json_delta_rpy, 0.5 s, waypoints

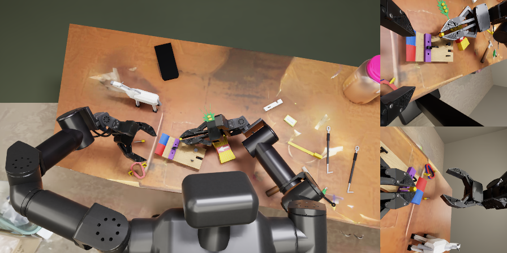R 378 69 91, -12 93 -34, 99 13 0, 10. L 331 195 110, -24 -66 -71, -94 34 0, 99. Camera 13 58 1315, 32 -1 -95, -1 -100 1

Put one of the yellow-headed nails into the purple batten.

{"right": {"position": {"x": -1.9, "y": 10.7, "z": 1.5}, "rotation": {"roll": 2.1, "pitch": 0.4, "yaw": 1.0}, "grip": 0.00}, "left": {"position": {"x": 0.0, "y": 0.1, "z": -0.1}, "grip": 0.97}}
